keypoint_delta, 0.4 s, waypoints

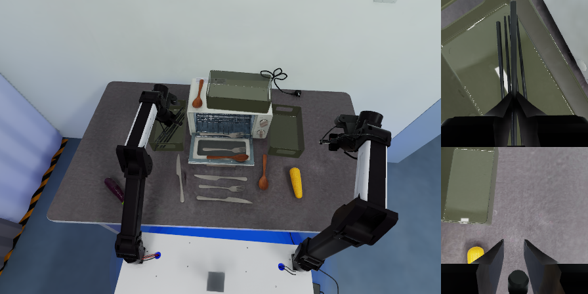R 447 731 463, 2 87 48, 100 0 -6, 24. L -220 870 659, 10 96 28, 86 6 -50, 5. Camera 939, 2 85 52, 100 -2 0

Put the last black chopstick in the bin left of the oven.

R500500500495500500504500499 L498523506496500500505501495
